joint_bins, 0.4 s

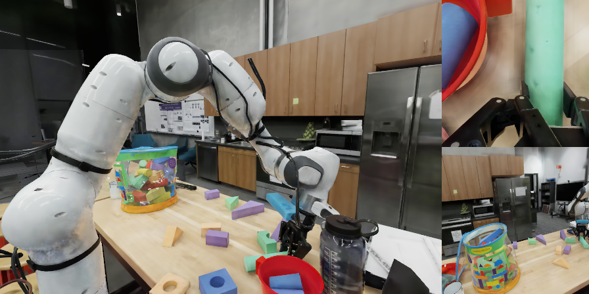R joints -37 29 -4 -111 6 118 6, 410 -324 20, -24 28 -93, 77 64 0, 38. Camera -178 -470 452, 85 51 -15, 51 -86 -3

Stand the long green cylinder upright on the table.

143 71 117 72 119 186 185 0
